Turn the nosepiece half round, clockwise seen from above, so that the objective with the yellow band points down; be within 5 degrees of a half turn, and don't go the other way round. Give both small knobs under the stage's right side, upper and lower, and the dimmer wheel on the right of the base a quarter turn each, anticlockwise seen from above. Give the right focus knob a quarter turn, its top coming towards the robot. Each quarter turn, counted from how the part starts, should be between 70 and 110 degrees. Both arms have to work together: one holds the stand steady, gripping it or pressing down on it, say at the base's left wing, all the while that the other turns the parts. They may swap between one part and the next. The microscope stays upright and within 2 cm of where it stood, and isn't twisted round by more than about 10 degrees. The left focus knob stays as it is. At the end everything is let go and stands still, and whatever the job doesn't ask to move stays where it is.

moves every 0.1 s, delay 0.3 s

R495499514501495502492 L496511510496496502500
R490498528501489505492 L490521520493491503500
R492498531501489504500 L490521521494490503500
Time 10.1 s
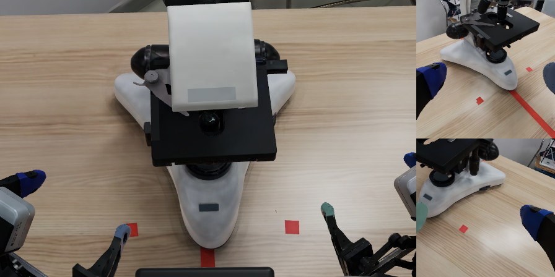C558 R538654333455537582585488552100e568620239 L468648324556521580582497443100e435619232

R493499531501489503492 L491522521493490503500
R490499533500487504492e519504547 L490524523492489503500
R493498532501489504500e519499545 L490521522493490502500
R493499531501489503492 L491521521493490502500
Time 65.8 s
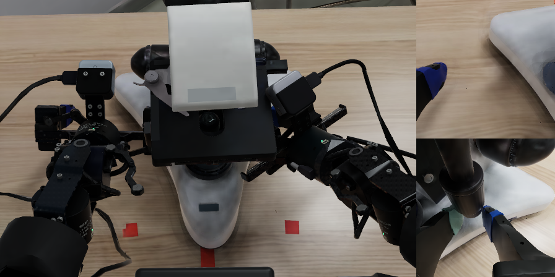C558 R512686375445546570579502561020e558629297 L464693379503560580600500497099e456637290

R499502499496485496490 L504513489495501500500
R499502500496486496490 L504512489495501500500
R499502500496486496490 L504512489494501500500
R499502500497492497490 L504513489494501500500
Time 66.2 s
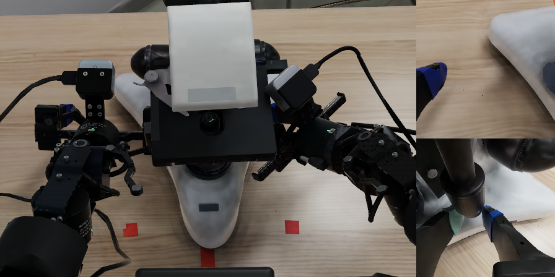C558 R512686374437551559568499573020e557626301 L464693380503559580600500496099e456637291

R499502501498498498490 L504513489495502500500
R498502500 L504514489495502500500
R498502500 L504514489495502500500
R498502500 L504514489495501500500
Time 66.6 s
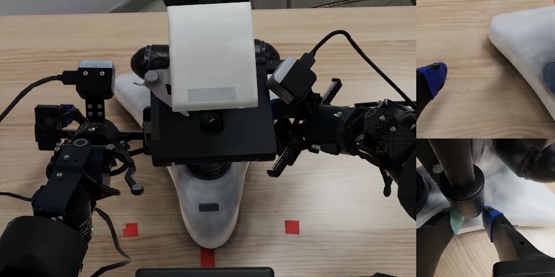C558 R512686374431555547556500583020e553623306 L464693380503560580600500496099e456637291

R498502500 L504513489495501500500
R498502500 L504512489495501500500
R498502500 L504512489494501500500
R498502500499500499514 L504512489494501500500
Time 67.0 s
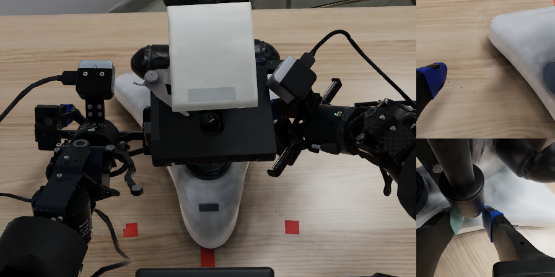C558 R512686374431555547556500583020e553623307 L464693380503559580600500496099e456637291

R498502500499500499510 L504512489495502500500
R499499501500500500506 L504513489495502500500
R500498501 L504513489495502500500
L504514489495502500500
L504515489495502500500
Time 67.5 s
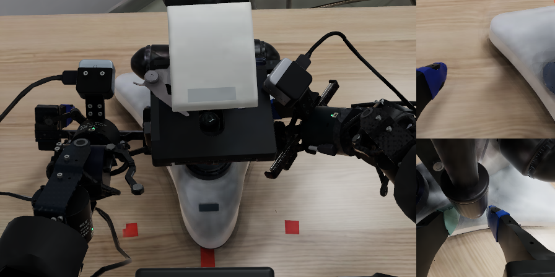C558 R511687373431557546556500583030e552623307 L464693380503560580600500497099e456637291

R501499501501506502500 L504514489495502500500
R501499501503512503500 L504513489494501500500
R499500498503514504500 L504513488494501500500
R498499497503513505500 L504513488494501500500
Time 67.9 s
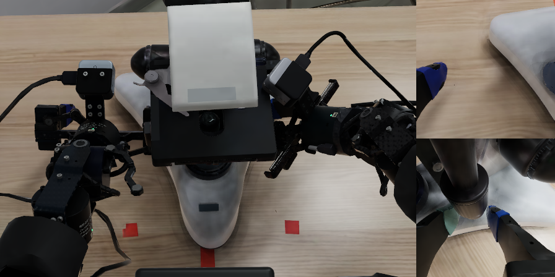C558 R511687374432556547557499582030e553624306 L464693380503559581600500496099e456637291

R497499497503513505500 L504513489495502500500
R498500497503514504500 L504514489495502500500
R498501496501508503500 L504515489495502500500
R497502496 L504514489495501500500
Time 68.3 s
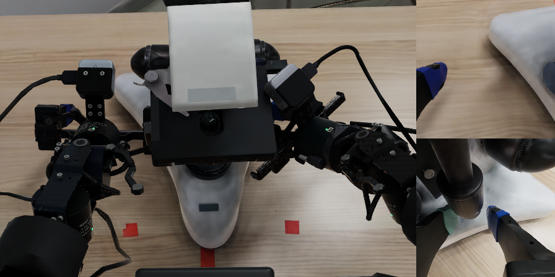C558 R512687375441550563572499569030e557627300 L464693380503560580600500497099e456637291

R498502497499499500479 L504513488494501500500
R499502497499499500479 L504512488494501500500
R500502498500500499490 L504512488494501500500
R500502498500500499490 L504513489495502500500
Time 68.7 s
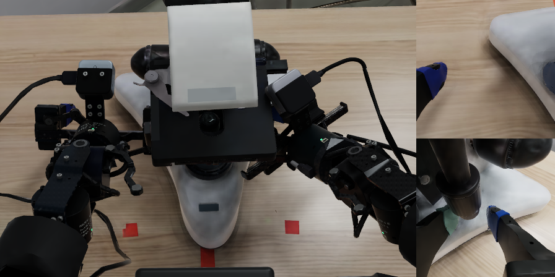C558 R512686375446547570579500561025e558629297 L464693380503559581600500496099e456637291

R500502498500500499490 L504514489495502500500
R499502498499493497490 L504514489495502500500
R499503498497487496490 L504513489495502500500
R499503498496484495490 L504512489495502500500
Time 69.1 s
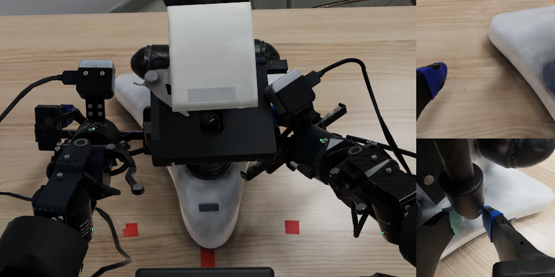C558 R512686375445547570579501561020e558628298 L464693380503560580600500497099e456637291

R500502499496485496490 L504512489495501500500
R500503499496486496490 L504512489495501500500
R500503499496486495490 L504512489495502500500
R500503500497492496490 L504513489495502500500
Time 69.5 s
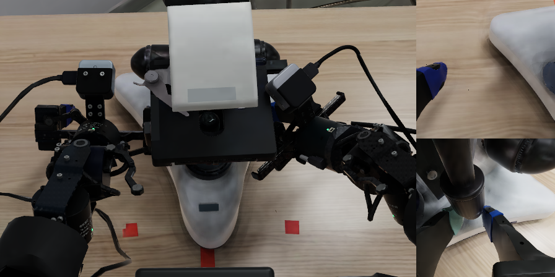C558 R512686374438550561570500571020e557627301 L464693380503560580600500496099e456637291

R500503500498497498490 L504513489495502500500
R499503499 L504514489495502500500
R499503499 L504515489495502500500
R499503499 L504514489495502500500
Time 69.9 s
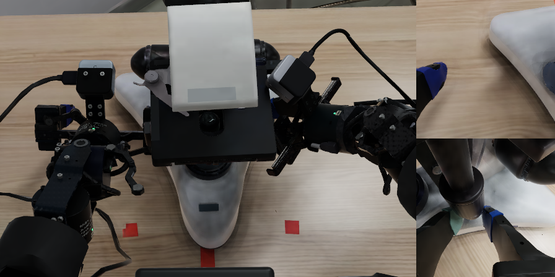C558 R511686374431555546556500583020e553623307 L464693380503560580600500497099e456637291

R499503499 L504513489494501500500
R499503499 L504513488494501500500
R499503499 L504513489494501500500
R499503499 L504513489495502500500
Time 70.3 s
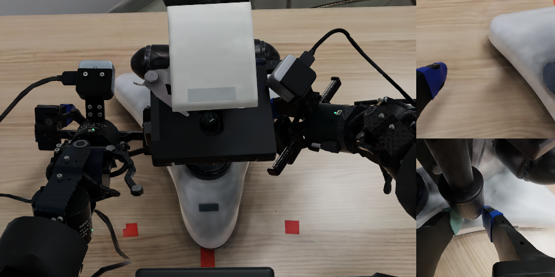C558 R511686374430555546555501583020e552623307 L464693380503559581600500496099e456637291

R499503499 L504513489495502500500
R499503499500501499514 L504512489495501500500
R499503499500501499510 L504511489495501500500
R499501499499500500506 L504511489495502500500
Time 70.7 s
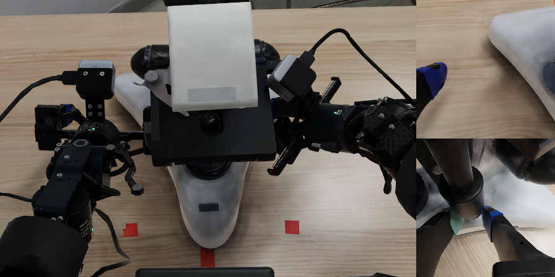C558 R511686374430555546555501583020e552623307 L464693380503559580600500496099e456637291

R499498501 L504512489495502500500
R500498502 L504512490495502500500
R499498501 L504513490495502500500
R499498501 L504512490495502500500
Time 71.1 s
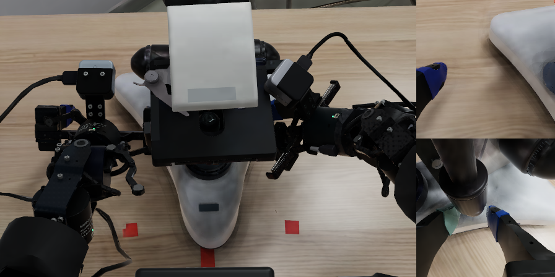C558 R511688373432557546556500583029e552623307 L464693379503560580600500497099e456637290

L504512490495502500500
L504511489495502500500
L504512489495502500500
L504512490495502500500
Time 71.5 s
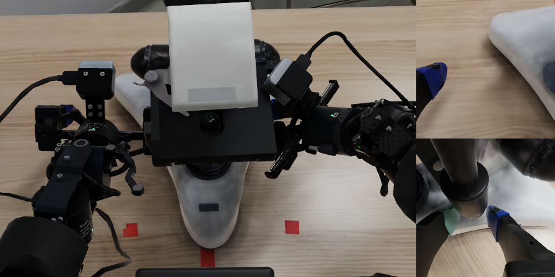C558 R511688373431557546556500583029e552623307 L464693379503560580600500497099e456637290

L503512490496502500500
L503513490496502500500
L504513490495501500500
L504513490495501500500
L503512490495501500500
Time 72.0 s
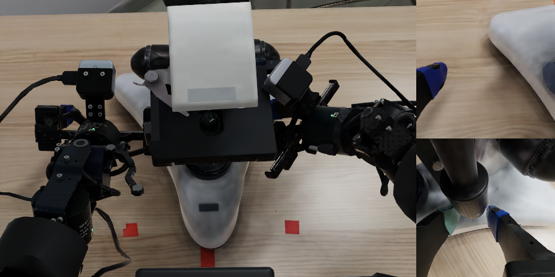C558 R511688373431557546556500583029e552623307 L464693379503560580600500496099e456637290

R501495501501504501511 L503511490495501500500
R501490501502508502511 L504512489495501500500
R499487498503509504505 L504512489495501500500
R496488497503509504500 L504513490495501500500
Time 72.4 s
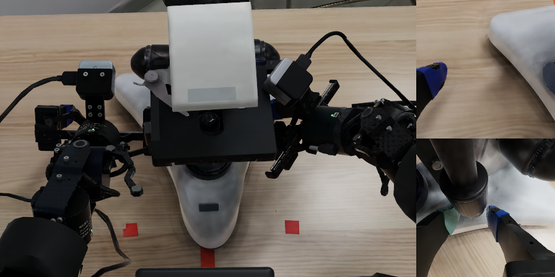C558 R511687374432557547556500583032e553623306 L464693379503560580600500496099e456637290

R497492498502509504500 L504513490495501500500
R497498498502509504500 L503513490495501500500
R499501497502509503500 L503512490495501500500
R499502497502509503500 L503511489495501500500
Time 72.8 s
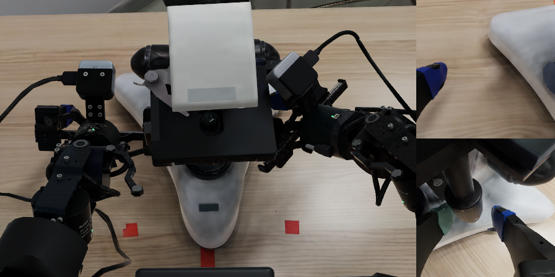C558 R512682375437552558567499574039e560625301 L464693379503560580600500496099e456637290

R500501498501506502500 L504511489495501500500
R499501498 L504512490495501500500
L504513490495502500500
L503513490495502500500
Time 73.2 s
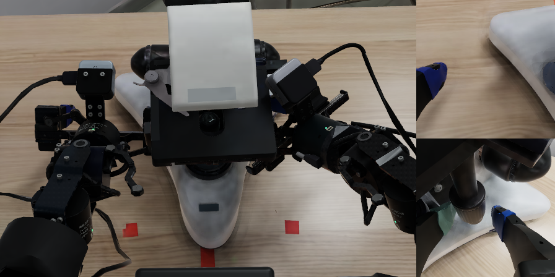C558 R512682374443548566575500566039e561627297 L464693379503560580600500496099e456637290

R501502499500500500475 L503512490495502500500
R501502499500500500476 L504512490495501500500
R500502499500500500487 L503512490495501500500
R499501499500500500489 L504512490495501500500
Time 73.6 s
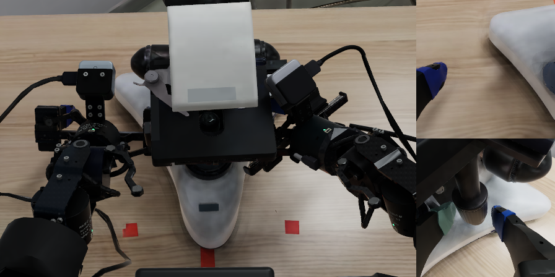C558 R511681374443547567576500565034e561627297 L464693379503560580600500496099e456637290

R500501499500500500489 L504512490495501500500
R500501499500500500489 L503512490495501500500
L504512490495501500500
L504512490495501500500
L504512490495501500500
L504512490495501500500
L503512490495501500500
L503512490495501500500
L504512490495501500500
L504512490495501500500
R499501499498492499490 L504512490495501500500
R499501499497484497490 L503512490495501500500
R500501499496480495490 L503512490495501500500
R501500500496481495490 L504512490495501500500
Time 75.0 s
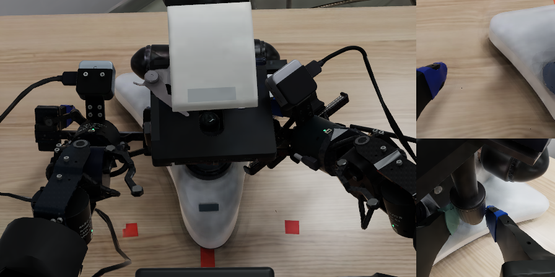C558 R512681375443547567576499565027e561627298 L464693379503560580600500496099e456637290

R501500501497481495490 L504512490495501500500
R501500501497480495490 L504512490495501500500
R501501501497488496490 L504512490495501500500
R501501501498496497490 L504512490495501500500
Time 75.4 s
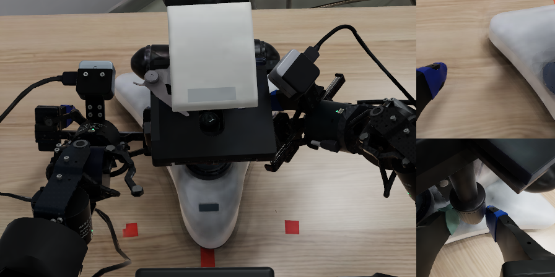C558 R511682374430552548556499583027e558623304 L464693379503560580600500496099e456637290

L503512490495501500500
L503511490495501500500
L504511490495501500500
L504512490495501500500
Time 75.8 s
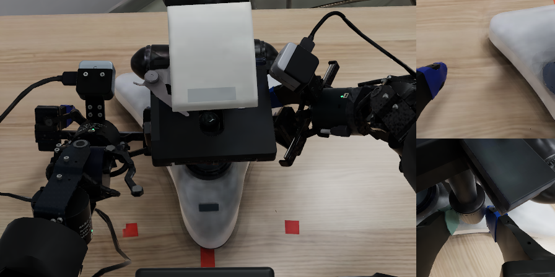C558 R511682373425555537545500589027e552619311 L464693379503560580600500496099e456637290

Re502502498 L504512490495501500500
Re502503497 L504512490495501500500
Re502503497 L503512490495501500500
R500501501500500499514 L503511490495501500500
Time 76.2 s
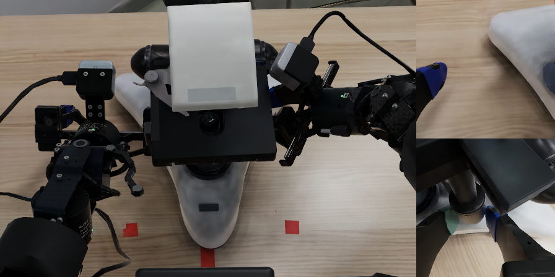C558 R511682373425555537544500590027e551619311 L464693379503560580600500496099e456637290

R501501501500500499514 L504511490495501500500
R500500501501499499510 L504512490496501500500
R500498502 L504512490496502500500
L504512490496502500500
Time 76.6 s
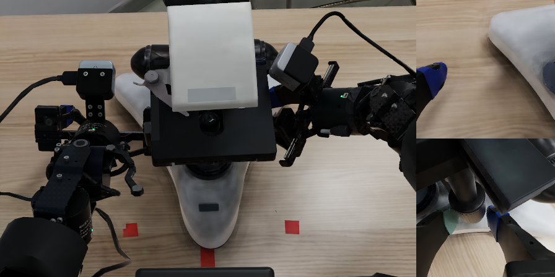C558 R511682373426556536544500590034e551619311 L464693379503560580600500496099e456637290

L504512490495501500500
L503512490495501500500
R500499501501508502500 L503512490495502500500
R500500501502516503500 L504512490495502500500
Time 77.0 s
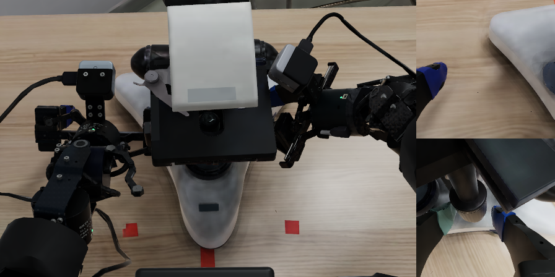C558 R511683373426556536544500590039e552619310 L464693379503560580600500496099e456637290

R499500496503518505500 L504512490495501500500
R496500495503517505500 L503512490495501500500
R497499496502518505500e508518474 L504512490495502500500
R499499498502519505500e503519475 L504512490495502500500
R500499498501512505500 L503512490495501500500
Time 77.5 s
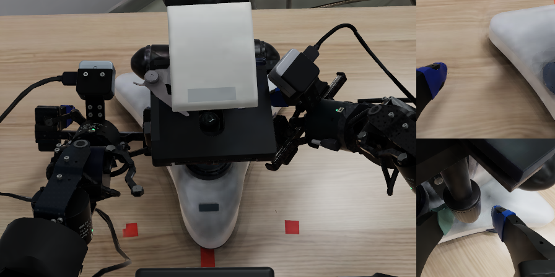C558 R512682375434552554562498578039e560621305 L464693379503560580600500496099e456637290

R500500497500503502500 L503512490495501500500
R503500500500501500475 L504512490495502500500
R503499501501501500475 L504513490495502500500
R501500500500500500487 L503513490495501500500
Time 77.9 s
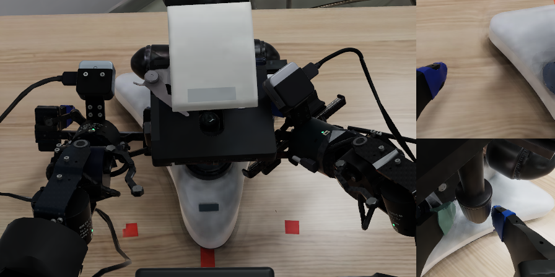C558 R511682374443548566576500565039e562626298 L464693379503560580600500496099e456637290

R500500499500499501489 L503512490495501500500
R500499499500499501489 L504512490495501500500
R500499499500499501489 L504511490495501500500
R500500499499492499490 L504511490495501500500
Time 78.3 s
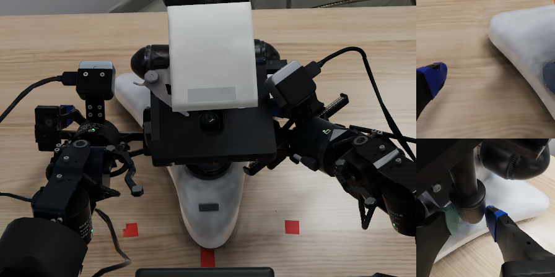C558 R512682374444548568577499564027e562626298 L464693379503560580600500496099e456637290

R500500499497484497490 L503511490495501500500
R500500499496481496490 L503511490495502500500
R500500499497481496490 L504512490495502500500
R501500500497480496490 L504512490496502500500
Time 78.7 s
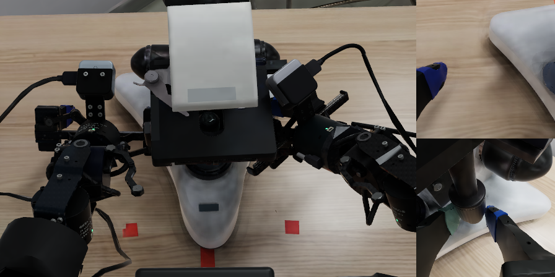C558 R512682374440549563572499569027e561625300 L464693379503560580600500497099e456637290

R501500500497480496490 L504512490496502500500
R501500500497489497490 L503512490496501500500
R502500501498497498490 L503512490495501500500
L504511490495501500500
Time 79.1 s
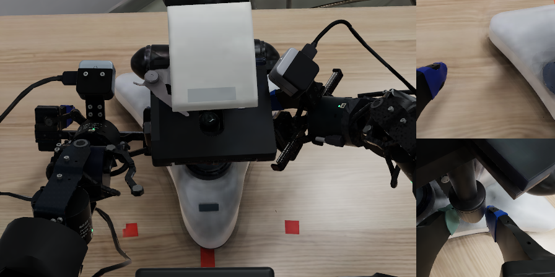C558 R511682374428554543550499587027e556621307 L464693379503560580600500496099e456637290

L504511490495501500500
L503512490495502500500
Re501503497 L504512490496502500500
Re501503497 L504513491496502500500
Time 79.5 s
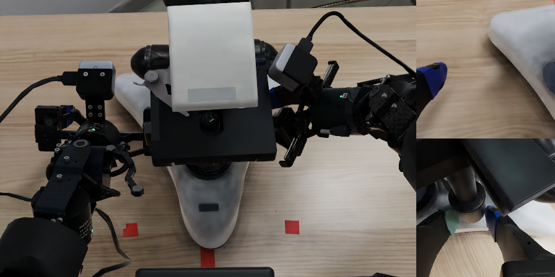C558 R511682373426557537544499590027e551619311 L464693379503560580600500497099e456637290

Re502503497 L503513490495502500500
Re502503497 L503512490495501500500
Re502503497 L504511489494501500500
Re502503497 L504511490494501500500
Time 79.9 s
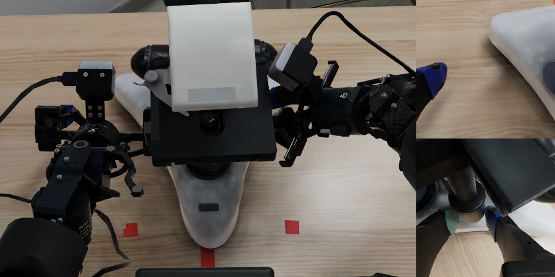C558 R511682373426557537544499590027e551619311 L464693379503559580600500496099e456637290

Re502503497 L504511490495501500500
Re502503497 L504512490496502500500
Re502503497 L504512490496502500500
R500500500500500501514 L503512490496501500500
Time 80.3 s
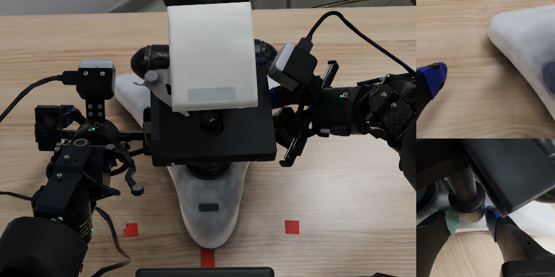C558 R511682373426557536544500590027e551619311 L464693379503560580600500496099e456637290

R500500500500500501514 L503512490496501500500
R500501500500500499510 L504512490495502500500
L504512490495501500500
L503512490495501500500
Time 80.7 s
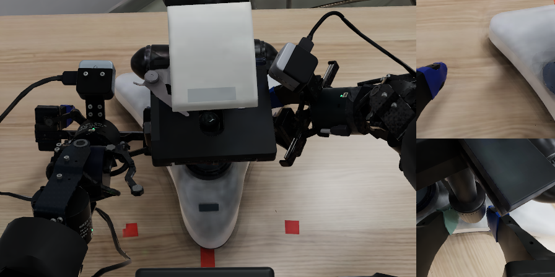C558 R511682373426556536544500590029e551619311 L464693379503560580600500496099e456637290

L504513490495501500500
L504513490495501500500
R501500501502508502500 L504512490495501500500
R501500501503516503500 L503512490495501500500
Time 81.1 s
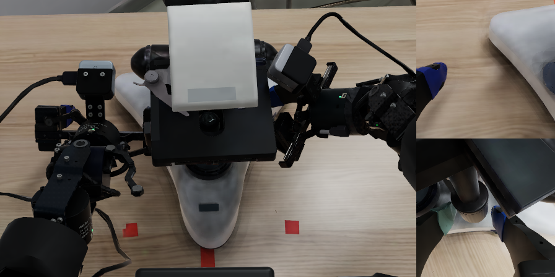C558 R511683373426557536544501590039e552619311 L464693379503560580600500496099e456637290

R499502495502518505500 L503511490495501500500
R496501494502517505500 L504512490495501500500
R496500496502517505500e507518474 L504512490495501500500
R498501497502518505500e502519475 L504512490495502500500
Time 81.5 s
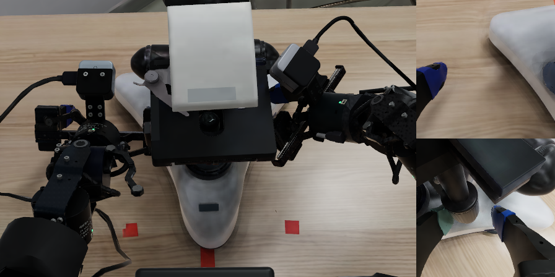C558 R512682375430555547555498584039e557619308 L464693379503560580600500496099e456637290

R499501497501512504500 L503513490495502500500
R498502496 L503513490495501500500
R501500499500500500475 L504513490495501500500
R502500500500501500475 L504512490495501500500
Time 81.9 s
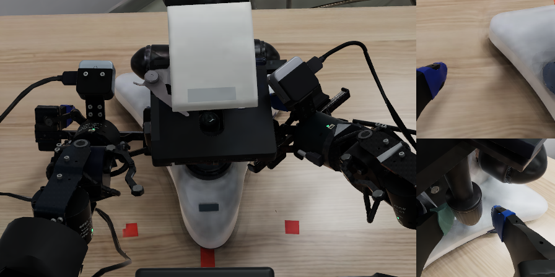C558 R512682375443548566575499566039e562625299 L464693379503560580600500496099e456637290

R501501499499500500487 L503511490495501500500
R500500499500499500489 L504511490495501500500
R499500499500500500489 L504511490495501500500
R499501499499500501489 L504512490495501500500
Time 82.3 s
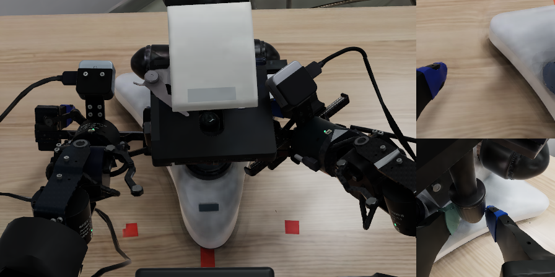C558 R512682374444548568577499564027e562626298 L464693379503560580600500496099e456637290

R499500499498492499490 L504512490495502500500
R499500499497484497490 L504513490495502500500
R500500499497481496490 L504513490495501500500
R500500500497480497490 L503512490495501500500
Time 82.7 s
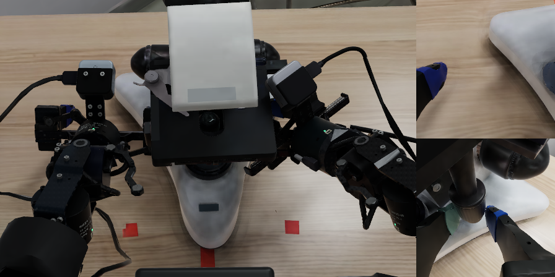C558 R512682374443548566576499565027e562626299 L464693379503560580600500496099e456637290

R499500500497480496490 L504512490495501500500
R501501500497481496490 L504512490495501500500
R501500500498489497490 L504511490495501500500
R501501501498497498490 L504511490495501500500
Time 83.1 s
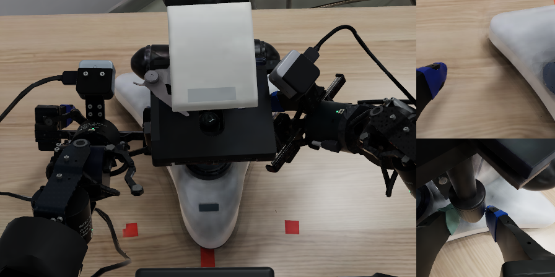C558 R512682374431553550559499581027e559622304 L464693379503560580600500496099e456637290

L504512490495501500500
L504512490496502500500
L504512490496502500500
Re501503497 L503512490495501500500
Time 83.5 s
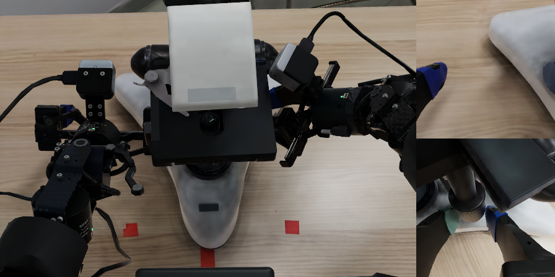C558 R512682373426556537545500590027e552619311 L464693379503560580600500497099e456637290

Re502503497 L504512490495501500500
Re502503497 L504512490495502500500
R499500500500499500514 L504512490495502500500
R499500500500499500514 L503513490495501500500
